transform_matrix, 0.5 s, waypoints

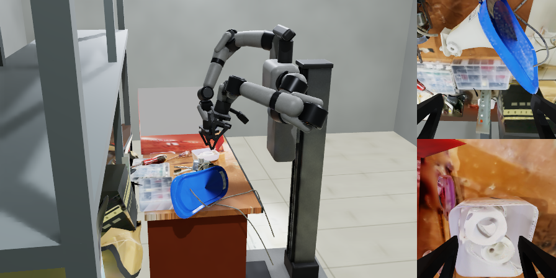R 278 -192 72, -3 -1 -100, -30 95 0, 60. L 300 199 268, 30 0 -95, -5 100 -1, 89. Camera 465 1805 836, -8 -94 -34, -100 9 0
right matrix: -0.953 -0.301 -0.035 0.278 -0.300 0.954 -0.012 -0.192 0.037 -0.001 -0.999 0.072; gripper: 0.060
left matrix: -0.952 -0.048 0.301 0.300 -0.049 0.999 0.002 0.199 -0.301 -0.013 -0.954 0.268; gripper: 0.089

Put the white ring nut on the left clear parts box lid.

right matrix: -0.953 -0.301 -0.036 0.280 -0.301 0.954 -0.008 -0.188 0.036 0.003 -0.999 0.063; gripper: 0.061
